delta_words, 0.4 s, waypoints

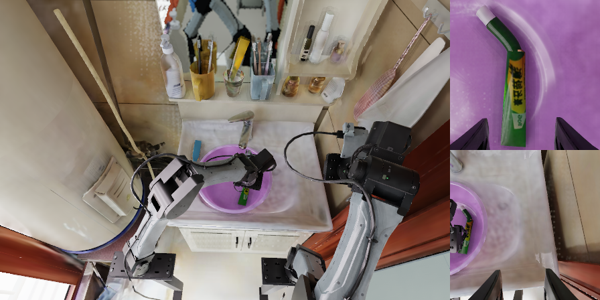R 282 523 314, 8 79 61, 99 -1 -12, 32. L 89 849 437, 11 94 33, 97 -3 -24, 50. Camera 873, -1 82 57, 100 1 0

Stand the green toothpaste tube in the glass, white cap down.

R right 0 open 1 L right 5 down 90 away 54 cw 1 close 5
